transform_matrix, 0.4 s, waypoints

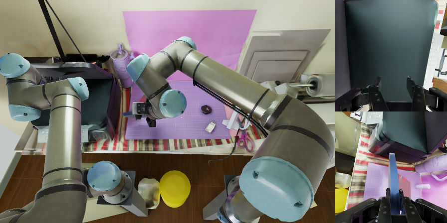R 248 150 310, 45 37 -82, 86 8 51, 17. L 302 573 307, 30 19 -93, -94 -10 -32, 52. Camera -192 32 974, 55 4 -83, 5 -100 -2
right matrix: -0.252 0.859 0.446 0.248 0.926 0.080 0.368 0.150 0.280 0.506 -0.816 0.310; gripper: 0.017
left matrix: 0.154 -0.940 0.303 0.302 -0.977 -0.100 0.187 0.573 -0.146 -0.325 -0.934 0.307; gripper: 0.052

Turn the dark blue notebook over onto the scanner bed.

right matrix: 0.042 0.931 0.361 0.248 0.943 -0.157 0.295 0.149 0.331 0.328 -0.885 0.309; gripper: 0.000
left matrix: 0.189 -0.924 0.331 0.293 -0.963 -0.109 0.247 0.583 -0.192 -0.366 -0.911 0.326
